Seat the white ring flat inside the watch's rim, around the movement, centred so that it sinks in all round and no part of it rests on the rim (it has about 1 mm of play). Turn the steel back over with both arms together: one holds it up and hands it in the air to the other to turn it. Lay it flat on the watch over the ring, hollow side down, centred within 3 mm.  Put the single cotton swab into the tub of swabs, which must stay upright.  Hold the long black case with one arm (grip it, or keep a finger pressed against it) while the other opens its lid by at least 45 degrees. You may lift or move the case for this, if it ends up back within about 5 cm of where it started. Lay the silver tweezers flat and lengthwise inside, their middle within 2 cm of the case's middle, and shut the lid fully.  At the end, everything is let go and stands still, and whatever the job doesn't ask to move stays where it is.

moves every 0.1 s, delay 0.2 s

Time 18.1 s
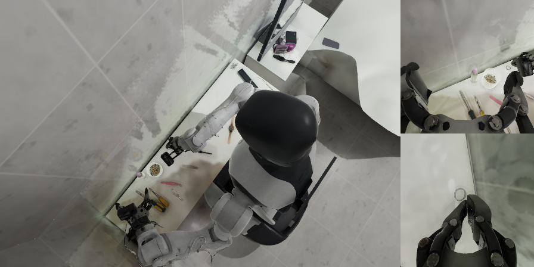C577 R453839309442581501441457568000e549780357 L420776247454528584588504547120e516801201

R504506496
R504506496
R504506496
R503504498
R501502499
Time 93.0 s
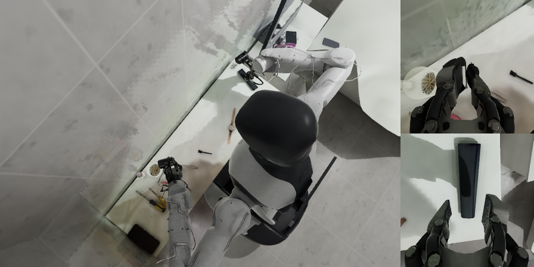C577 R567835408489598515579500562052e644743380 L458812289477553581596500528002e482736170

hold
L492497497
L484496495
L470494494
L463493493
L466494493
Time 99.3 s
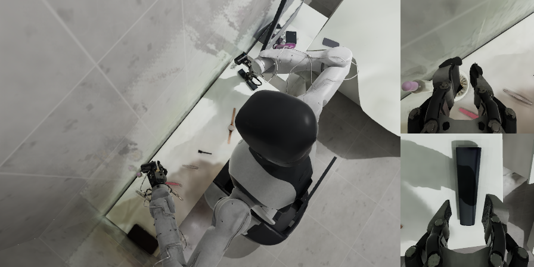C577 R566840409489598515579500562052e642744382 L440813284476553581596500528012e481736171

R501508499
R501508498
R502507498
R502508498
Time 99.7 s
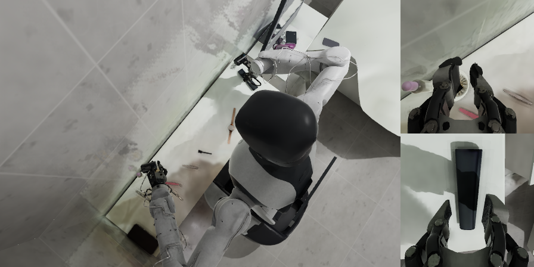C577 R566842409489598515579500562052e641745382 L440813284476553581596500528012e481736171

R501508499
R501508499
R501506499
R502505498
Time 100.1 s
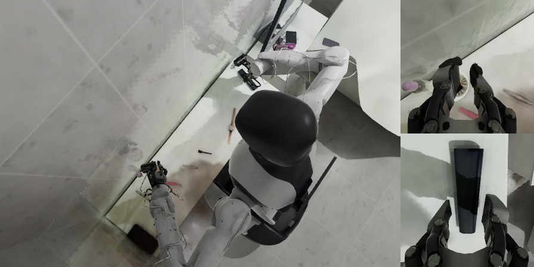C577 R566844409489598515579500562052e640745383 L440813284476553581596500528012e481736171

R502504498
R502504499
R501504499
R501505499
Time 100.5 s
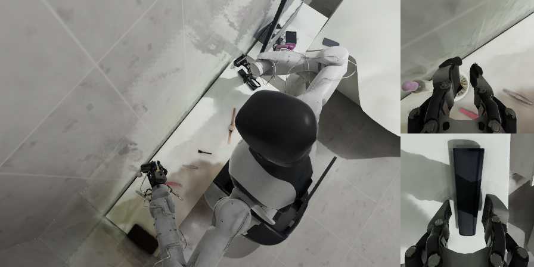C577 R566846409489598515579500562052e640746383 L440813284476553581596500528012e481736171

R501505499
R500500500
R500500500
hold
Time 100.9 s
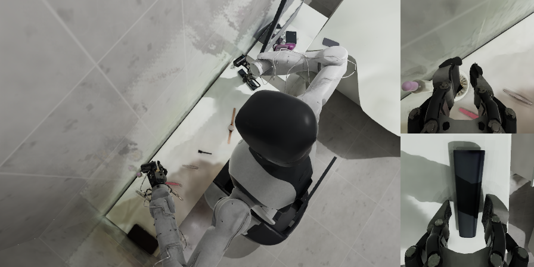C577 R566846410488598515579500562052e639746383 L440813284476553581596500528012e481736171

hold
hold
R500500500500500501468 L506501503498502501520
R500500500500500501468 L512502506496504502520
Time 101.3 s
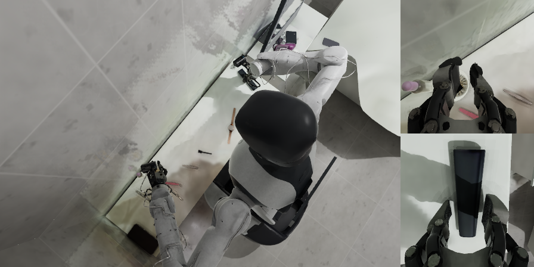C577 R566846409489598514579500562052e639746383 L440813284476553581596500528012e481736171

R501501500500500500478 L524502513493507503512
R501501500500500500486 L532504518490510504500
R501501500500500500486 L524501514494508503500
R501491499500500500486 L522503513494507503500
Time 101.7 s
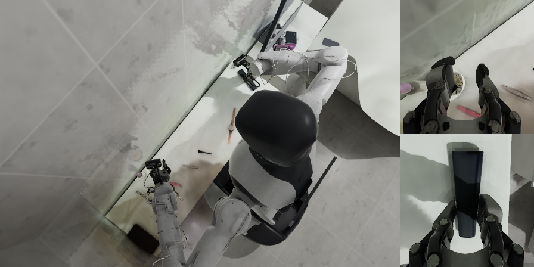C577 R566846410488598515579500562034e640746383 L447815288480561577598507520031e479735173

R500481499 L527509514491508504500
R497482501 L525505514494508502500
R486483493500504500490 L521506511495507502500
R480484480498508498490 L521510510493506503500
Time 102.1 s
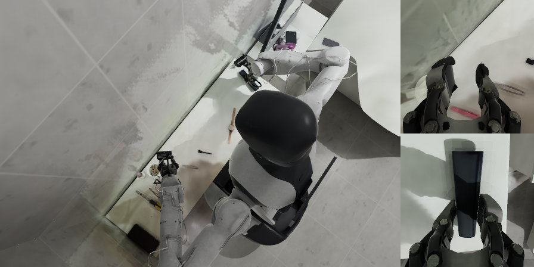C577 R567842408489598514579500562034e640745383 L456816292485567573599513509031e473734178

R472482475497507500490 L527511513492508503500
R472485475497507500490 L526513511492508502500
R473488474498508500490 L525514511493507502500e482504525
R472490473495505503490 L525515511493507502500e483507526
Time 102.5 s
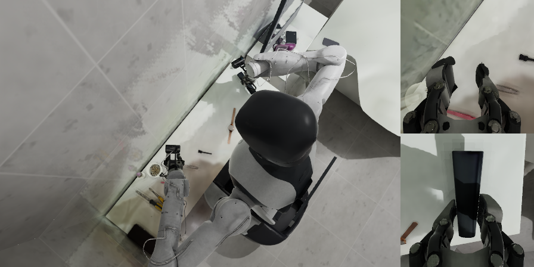C577 R561838399496599510586499551034e636746385 L463820297487574566598518499031e466734186

R482492484499504501490 L517509507496505501500
R490494495503504499490e468451515 L510504504498503500500
R485492489504507498490e452438518 L509506504497503501500
R480488483504510497490e443437517 L514510506496504501500
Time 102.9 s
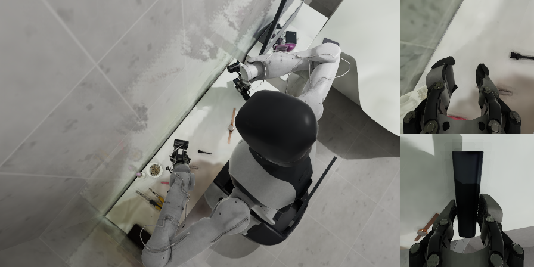C577 R554838389494600503589504546034e628743389 L469824299489578562598520492031e461735194

R482486484505513496490e443444512 L516511507495504501500
R489488491505511496490e457459506 L512508505496503501500
R486491485504510497490e463477504 L506504503
R479494478502509499490 L502502500
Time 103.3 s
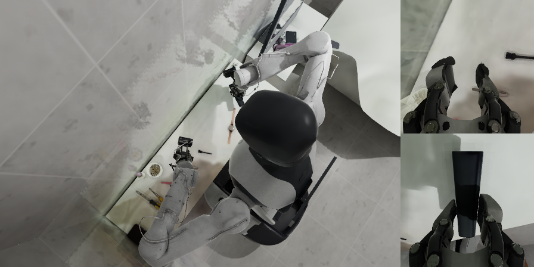C577 R547836380497600504594501535034e614732393 L474827302491581558597522486031e458735200

R475497471500508501490
R484500477499504500490
R484501477500505500490e464487497
R480502473501508501490e454482494
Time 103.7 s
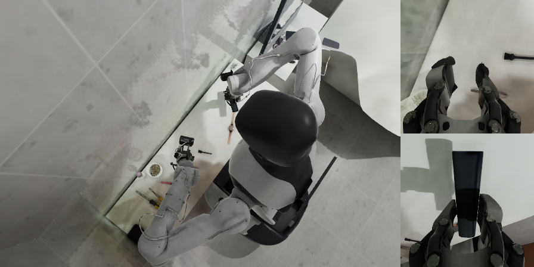C577 R540834372499600506597500524034e600727394 L474828302491581558597522485031e457735201

R478500474503507500490
R483498483503504500490
R483501480502505501490
R481504474502508501490
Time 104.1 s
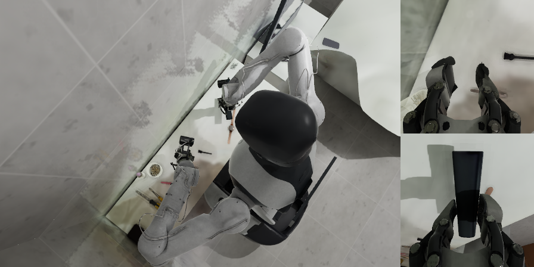C577 R533835362499600508599500513034e584723392 L474828302491581558597522485031e457735201

R478504469503508500490e456501485
R484503477502505500490e468501488
R484503478503505500490
R483505477503507500490
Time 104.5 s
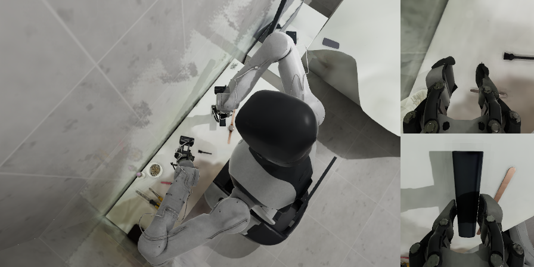C577 R525836352500599512600500502034e571723387 L474828302491581558597521485031e457735201

R482505475503505500490
R486504480503505500490
R489503484502503500490
R493506489e492514497
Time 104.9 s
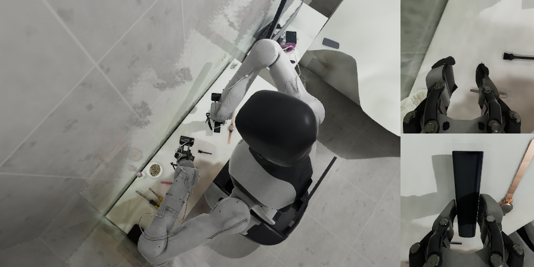C577 R520838345501599517600500492034e560726382 L474828302491581558597521485031e457735201

R495509494500501500490e497517501
R498510495
R498507496
R498506496500501501490
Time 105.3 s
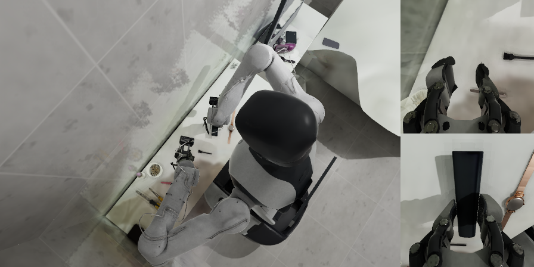C577 R518841342502598517600500490034e556730380 L474828302491581558597521485031e457735201

R497506497
R498506497
R498506497501501500490
R499504498e500510501
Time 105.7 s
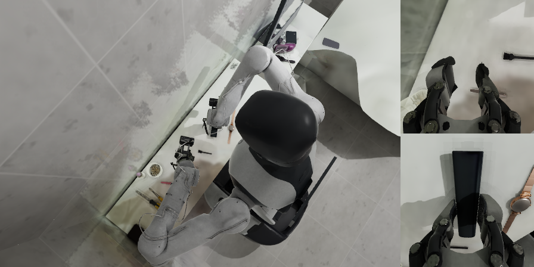C577 R517843341501598518599501489034e555732380 L474828302491581558597521485031e457735201

R500502499e502508502
hold
hold
hold
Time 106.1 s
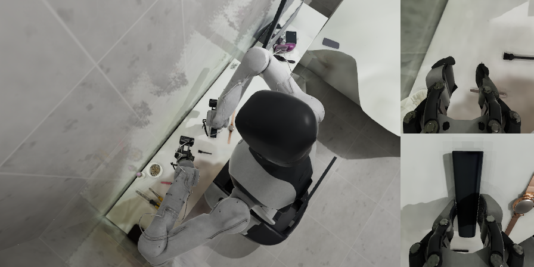C577 R517844341502598519599500489034e555734380 L474828302491581558597521485031e457735201

hold
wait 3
R500502500499500499490
R500503500
R500503499
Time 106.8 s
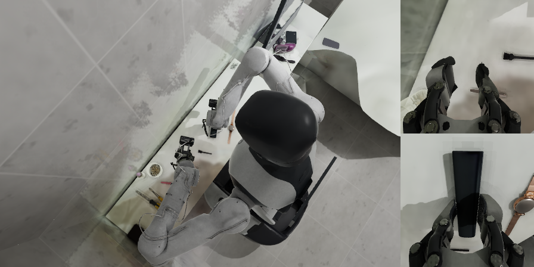C577 R517844341502598518599500489034e555735380 L474828302491581558597521485031e457735201

R501503499
R501503499
R501503500
R501503500
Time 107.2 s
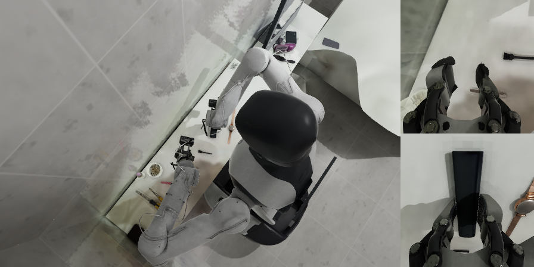C577 R516845341502598517599500488034e555736380 L474828302491581558597521485031e457735201

R501504500e502507502
R500500500
R500500500
hold
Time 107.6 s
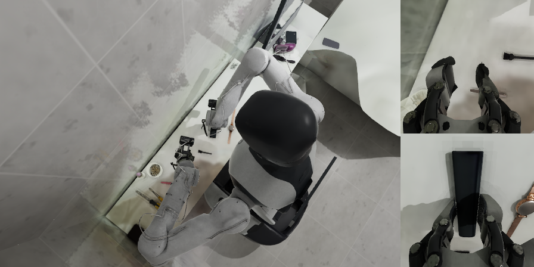C577 R516846341502598518599500489034e555736380 L474828302491581558597521485031e457735201

hold
hold
hold
R501500500500500500514
R501500500500500500513
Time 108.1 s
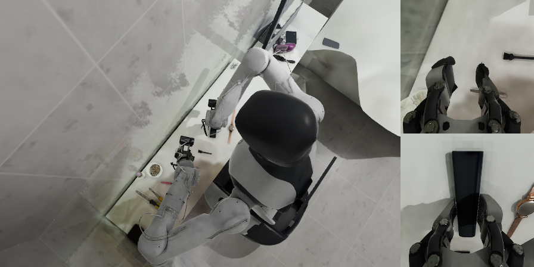C577 R516846341502598518599500489034e556737381 L474828302491581558597521485031e457735201

R500500499500500500511
R500500499
hold
hold
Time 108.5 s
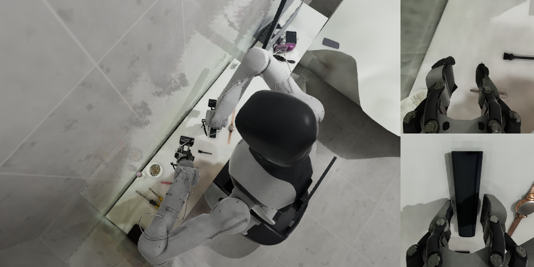C577 R516846341502598518599500488047e556737381 L474828302491581558597521485031e457735202

hold
R501497504499499500500 L508500503
R501494507497499501500 L515499507
R501493517494500501500 L527500511
R500492526492500502500 L532502514
R499493526494501502500 L530502511
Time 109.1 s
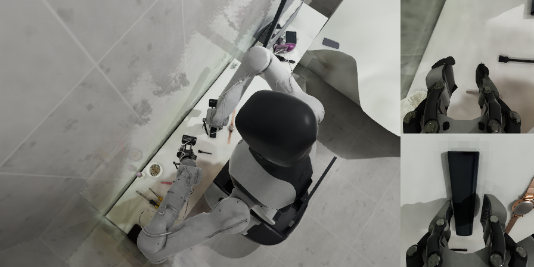C577 R518845342503599511600499491047e560736383 L479828304490581558597522486031e456737207

R499495522495502502500 L529505511
R498498519495501502500 L531508513e497522530
R498498518496501501500 L529507511e499522525
R497497512 L525508510
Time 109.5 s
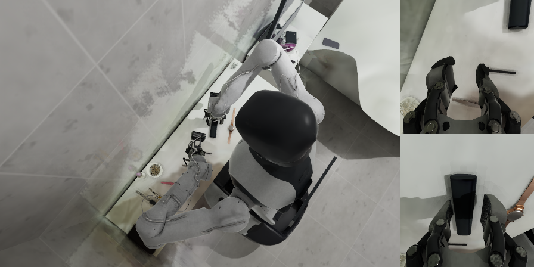C577 R519844349501600501600499490047e568735388 L492830309490581557596522486031e453741218

R496497507 L520509510
R496497505 L519509509
R497497505 L514507507
R497497505 L510505505e503516506
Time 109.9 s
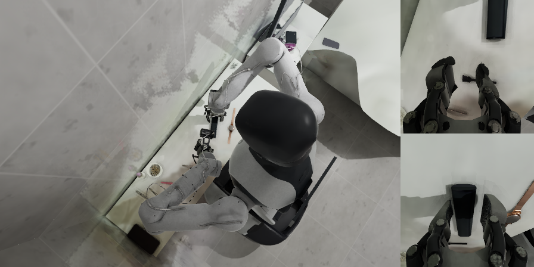C577 R519844351501600499599499490047e571736390 L501833313491581557597521485031e453748227

R497497504 L506506504e504517500
R498497503 L505507503
R498498502 L504507503
L502505503
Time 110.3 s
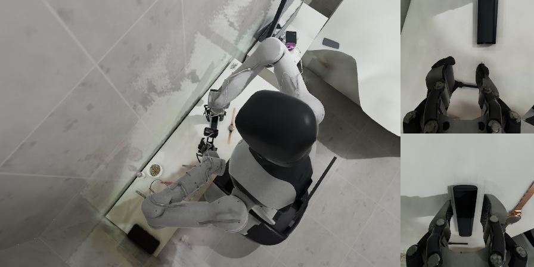C577 R518844352501600500599499490047e571735390 L504836314491581557597521485031e454753230

L502505503
L502505503e504514496
L503506502e505515494
L501505500
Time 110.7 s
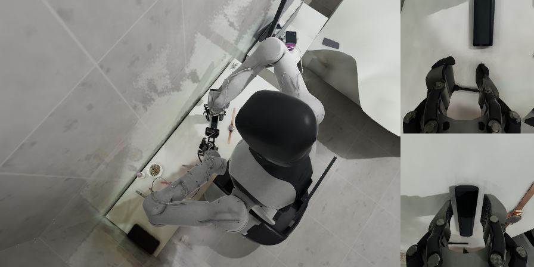C577 R518844352500600500599500490047e571735390 L506837315491581558596522484031e455756231

L499502500
L498500502
L498499502
L498499501
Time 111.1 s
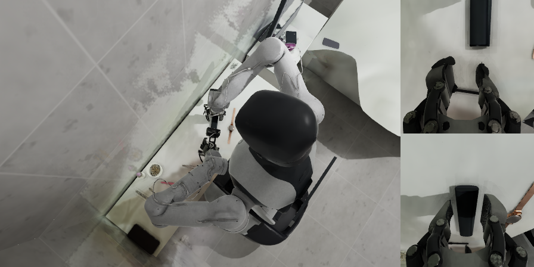C577 R518844352500600500599499489047e571735390 L506839315491581558597521485031e456759230

L498500501
L498500501
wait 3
R500500500501500500471 L499501502
R500500500501500500471 L500503504
R500500500500500500480 L501507507
R501500500500500500487 L502509508e505514501
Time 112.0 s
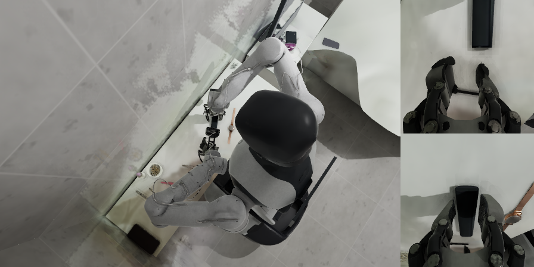C577 R518844352500600501599500489031e571735390 L506839316490581558597522486031e456760231

R501500500500500500487 L502506505e505514497
R501501500500500500487 L502505504
L501505505
L501506506
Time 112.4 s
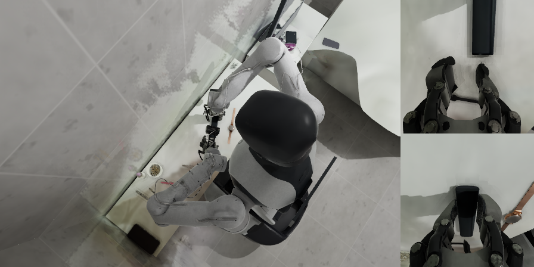C577 R518844352501600500599500490031e571735390 L506841318491581558597522485031e458763231

L502505504
L503504504e505510498
L503503505e505511498
L503503505
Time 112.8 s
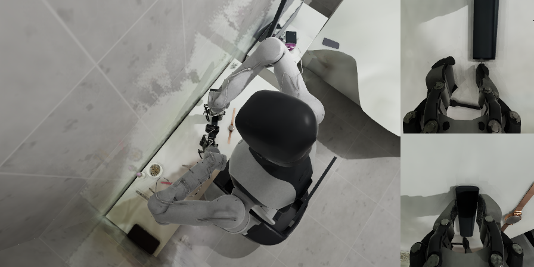C577 R518844352500600501599500490031e571735390 L506843321490581558596522485031e459765232

L502502503
L502501501
hold
hold
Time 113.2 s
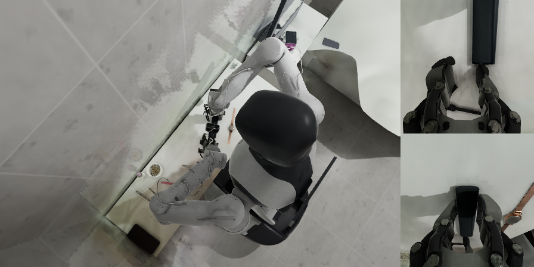C577 R518844352500600501599500490031e571735390 L506844322491581558597522486031e460767232

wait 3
L500500501
hold
L500500503
L501500504
L501499505
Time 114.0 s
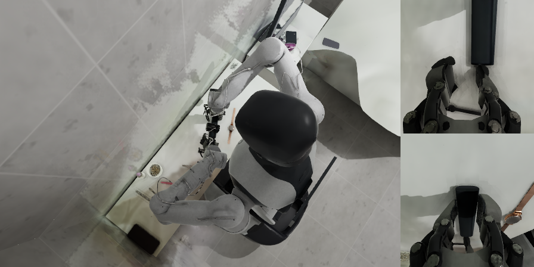C577 R518844352500600501599500490031e571735390 L506844322491581557597521485031e460767232

L501498505
L500498504
L500498503e500500496
L500498502
